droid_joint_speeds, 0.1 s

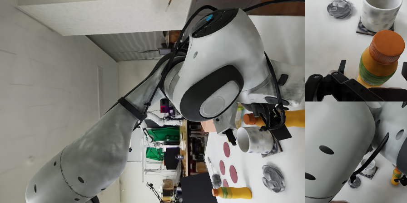R joints -54 51 0 -96 39 105 24, 414 -326 93, 17 74 -65, 97 -22 0, 84. Camera 102 -614 386, 81 58 7, 5 6 -100

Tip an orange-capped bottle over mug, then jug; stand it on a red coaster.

[0.00, 0.00, 0.00, 0.00, 0.00, 0.00, 0.00, 0.05]
